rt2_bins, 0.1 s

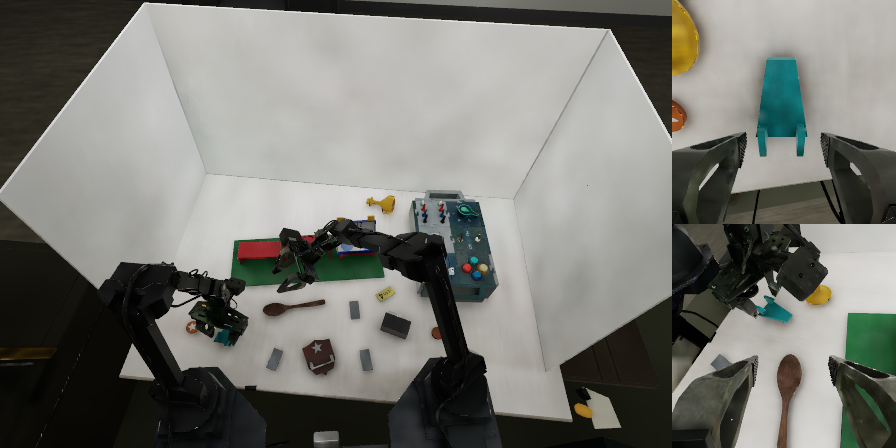R 306 119 125, -35 78 -51, 93 25 -26, 65. L 182 277 36, -24 9 -97, -37 -93 1, 62. Camera -167 -8 1059, 57 -4 -82, -6 -100 1

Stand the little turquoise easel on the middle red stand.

0 128 128 128 128 128 128 0 128 128 127 128 128 128 16
